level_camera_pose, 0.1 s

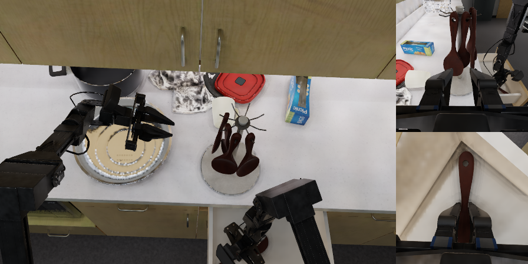R 153 1156 156, -17 97 -19, -57 6 82, 13. L -58 778 418, 98 20 -9, -9 -1 -100, 29. Camera 1021, 2 88 47, 100 -2 0
R538789289483597481443506582013 L485694355598520491491499400029

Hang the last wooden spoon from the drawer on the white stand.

R539774291479596480445506583000
